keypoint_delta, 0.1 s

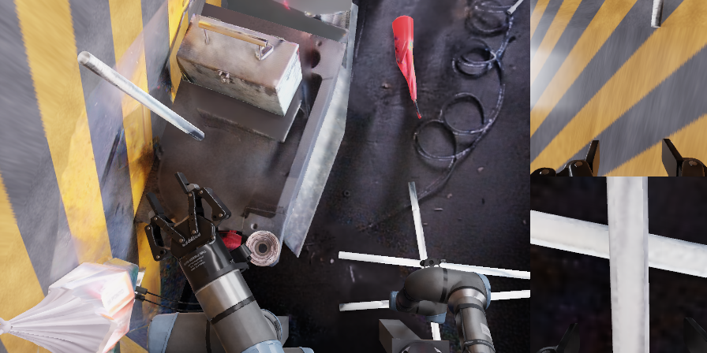R 416 2477 -77, 0 100 1, 99 0 12, 88. L -261 809 117, -51 3 86, -84 20 -50, 57. Camera 2526, -12 98 16, 99 13 0

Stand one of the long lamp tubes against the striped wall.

R500502499499499500499500500 L500500500496501498504499502
